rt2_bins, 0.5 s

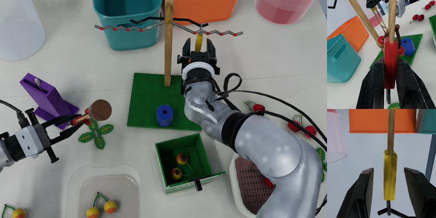R 486 -145 188, 97 -16 -19, 16 99 -2, 35. L 336 118 157, 44 -89 -12, -81 -34 -49, 12. Camera 80 -32 682, 45 -4 -89, -9 -100 0

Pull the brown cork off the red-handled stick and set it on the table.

0 95 133 134 129 136 153 132 128 102 118 128 128 128 255
